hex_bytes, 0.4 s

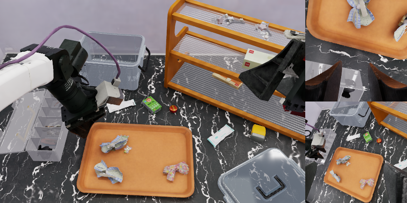R 204 373 376, -42 21 88, 82 49 28, 92. L -181 634 447, 34 94 2, 27 -8 -96, 35. Camera 734, 0 76 65, 100 0 0

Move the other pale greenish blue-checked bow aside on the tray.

8008008008008008000009098918ED89171F6AA9B7
